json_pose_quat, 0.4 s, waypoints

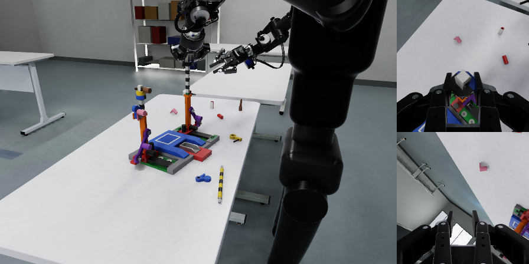R 459 -366 207, 74 52 -42, -65 40 -65, 31. L 452 -47 288, 40 -59 -70, -83 -56 0, 30. Camera 28 912 470, 34 -85 -40, -93 -37 0
{"right": {"position": [0.459, -0.366, 0.207], "rotation": [0.534, -0.546, 0.643, -0.050], "gripper": 0.031}, "left": {"position": [0.452, -0.047, 0.288], "rotation": [0.182, 0.813, -0.435, 0.341], "gripper": 0.030}}

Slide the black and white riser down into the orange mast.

{"right": {"position": [0.460, -0.366, 0.207], "gripper": 0.032}, "left": {"position": [0.451, -0.047, 0.275], "rotation": [0.181, 0.814, -0.435, 0.339], "gripper": 0.000}}
